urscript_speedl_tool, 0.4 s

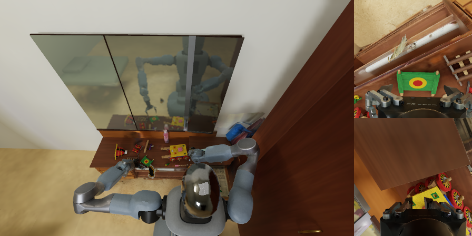R 113 1195 642, -13 80 58, -48 46 -74, 24. L -323 1296 564, 32 82 48, -83 -1 56, 103. Camera 1340, 0 75 66, 100 0 0

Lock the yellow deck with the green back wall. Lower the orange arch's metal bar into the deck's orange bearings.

speedl(in_tool([0.097, -0.051, -0.020, -0.15, 0.20, -0.87]), a=5) # right
rq_move(196) # right
speedl(in_tool([-0.001, 0.004, -0.002, -0.02, -0.02, -0.02]), a=5) # left
rq_move(1) # left
